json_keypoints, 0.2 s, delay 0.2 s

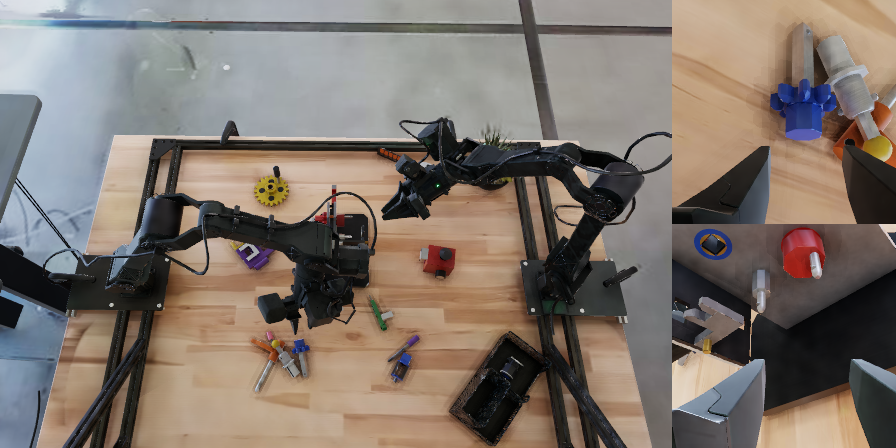R 140 -91 104, -38 80 -46, 74 -4 -67, 35. L -100 86 64, -56 12 -82, -32 88 35, 29. Camera -300 14 1030, 41 1 -91, 1 -100 0
{"right": {"points": [185.0, -186.7, 160.1, 119.4, -89.5, 122.8, 159.8, -91.8, 86.0]}, "left": {"points": [-32.0, 72.2, 161.7, -107.3, 107.9, 72.0, -91.8, 65.0, 55.0]}}

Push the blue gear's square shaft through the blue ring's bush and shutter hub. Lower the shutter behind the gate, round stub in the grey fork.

{"right": {"points": [172.7, -269.5, 176.8, 107.5, -170.8, 142.4, 147.8, -173.0, 104.4]}, "left": {"points": [-32.1, 72.2, 161.7, -107.4, 108.0, 72.1, -91.9, 65.0, 55.1]}}
